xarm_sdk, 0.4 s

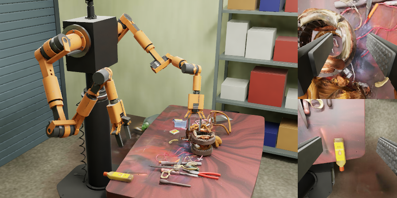R 370 -417 226, 25 -2 -97, -6 -100 0, 73. L 598 -5 148, 7 -36 -93, -98 -19 0, 49. Camera 938 -1681 939, -32 88 -34, 94 34 0
right.set_servo_cartesian([369.7, -417.4, 226.3, 180.0, -14.7, -3.4])
right.set_gripper_position(850)
left.set_servo_cartesian([598.1, -4.8, 147.5, 179.7, -21.7, -78.8])
left.set_gripper_position(574)

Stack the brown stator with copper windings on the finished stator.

left.set_servo_cartesian([598.4, -4.9, 151.4, 179.7, -21.7, -78.9])
left.set_gripper_position(587)
